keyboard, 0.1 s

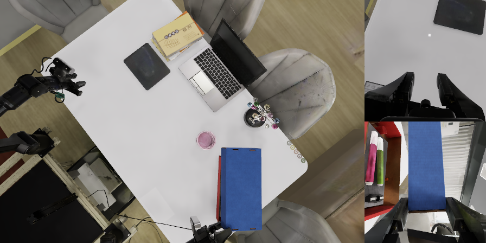R 169 878 -344, 88 13 46, 16 -99 -1, 55. L -455 916 261, 31 88 36, 76 0 -65, 35. Camera 1063, 0 100 9, 100 0 0

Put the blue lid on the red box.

R> a1 r1 w1 x6
